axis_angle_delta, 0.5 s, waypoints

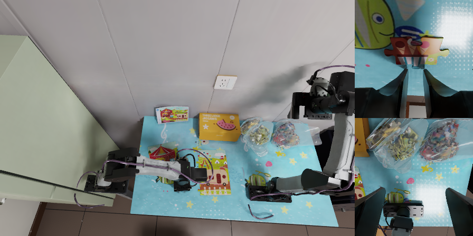R 273 -443 324, 49 0 -87, 2 -100 1, 87. L -5 28 17, -1 1 -100, 9 -100 -2, 21. Camera -126 46 1001, 47 2 -88, 6 -100 1

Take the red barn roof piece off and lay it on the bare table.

right position: 0.0 0.0 0.0
left position: 4.0 1.9 5.2; rotation: -0.17 -0.03 0.99 3.1; gripper: 2.1
